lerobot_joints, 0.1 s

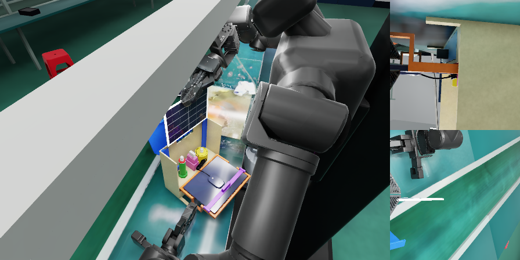R joints -49 -52 36 -148 -102 60 -22, 302 51 388, 27 81 -53, 95 -32 -1, 3. L joints -10 51 -43 -67 61 49 -85, 203 208 57, -5 -100 -3, 3 -3 100, 13. Camera 47 545 788, 29 -67 -69, -92 -40 0
{"right_j1.pos": -49.2, "right_j2.pos": -51.6, "right_j3.pos": 36.1, "right_j4.pos": -147.8, "right_j5.pos": -101.7, "right_j6.pos": 59.6, "right_j7.pos": -22.4, "right_grip.pos": 2, "left_j1.pos": -9.5, "left_j2.pos": 50.8, "left_j3.pos": -42.8, "left_j4.pos": -66.8, "left_j5.pos": 60.6, "left_j6.pos": 49.4, "left_j7.pos": -85.4, "left_grip.pos": 12}

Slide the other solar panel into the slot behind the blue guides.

{"right_j1.pos": -48.8, "right_j2.pos": -51.8, "right_j3.pos": 35.8, "right_j4.pos": -145.7, "right_j5.pos": -97.0, "right_j6.pos": 60.4, "right_j7.pos": -17.4, "right_grip.pos": 0, "left_j1.pos": -9.5, "left_j2.pos": 50.8, "left_j3.pos": -42.8, "left_j4.pos": -66.8, "left_j5.pos": 60.6, "left_j6.pos": 49.4, "left_j7.pos": -85.4, "left_grip.pos": 13}
